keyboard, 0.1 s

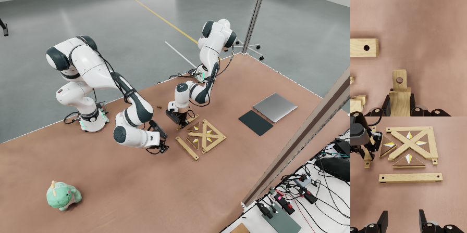R -55 914 603, 48 79 38, 62 0 -79, 46. L 51 1055 857, 1 100 0, -64 1 77, 28. Camera 1104, 0 75 67, 100 -1 0

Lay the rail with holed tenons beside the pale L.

R> x1 L> r1 x28
